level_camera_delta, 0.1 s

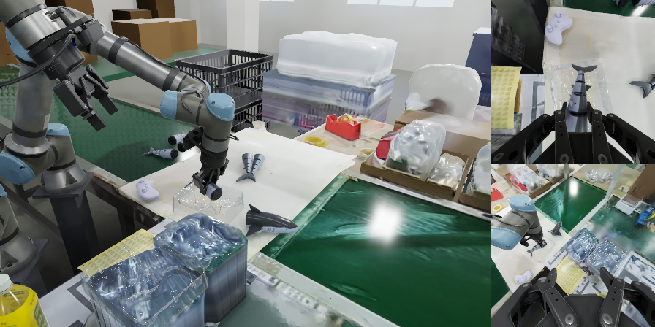R -274 243 638, 48 88 4, 8 0 -100, 88. L -117 571 906, -19 96 22, 61 -7 79, 42. Camera 681, 0 47 88, 100 0 0

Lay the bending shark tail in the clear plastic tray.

L505510493488500489469
